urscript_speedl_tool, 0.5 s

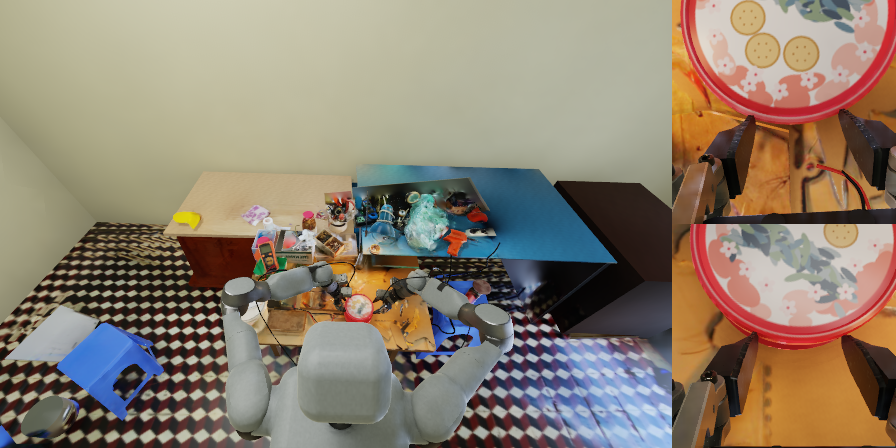R 195 1234 613, -52 85 3, 6 0 100, 57. L 48 1229 621, 32 95 -1, -3 0 -100, 54. Camera 1317, 0 72 69, 100 -1 0

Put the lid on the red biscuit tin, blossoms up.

speedl(in_tool([-0.008, -0.001, 0.011, 0.00, 0.00, 0.00]), a=5) # right
rq_move(113) # right
speedl(in_tool([-0.003, 0.002, 0.014, 0.00, 0.00, -0.01]), a=5) # left
rq_move(119) # left
